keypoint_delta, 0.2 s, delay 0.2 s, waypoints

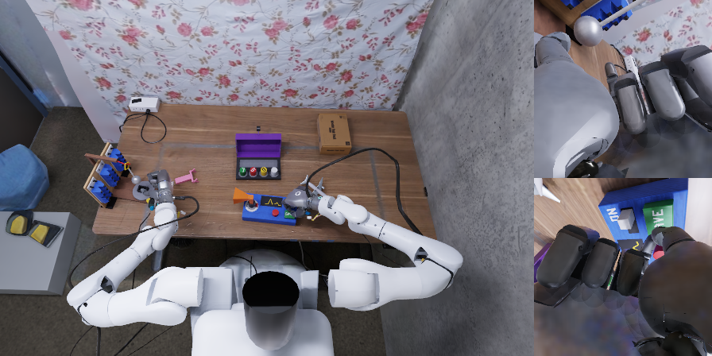R 122 1229 525, 1 100 0, 52 0 -85, 0, tips -48 -160 222, -50 -164 224, -21 -142 134, -1 -145 130, 17 -145 120. L -479 1180 632, -96 10 27, 26 -15 95, 53, tips -82 136 217, -82 202 217, -35 150 115, -16 152 116, 7 158 113. Camera 1306, 2 87 49, 100 -2 0

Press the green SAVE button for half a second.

R498522500500500500500500500t500501500i500500500m500500500r500500500l500500500 L500501501501500503499501495t500501500i500499500l500500500
